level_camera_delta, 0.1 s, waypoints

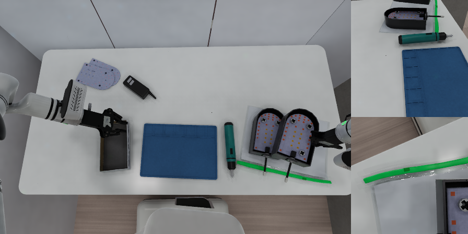R 416 723 126, 0 100 0, -93 0 37, 3. L -194 708 180, 71 71 -4, -6 0 -100, 21. Camera 852, -3 96 29, 100 3 0

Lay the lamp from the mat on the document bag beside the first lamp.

R526502505500495500497 L500500500499498500501
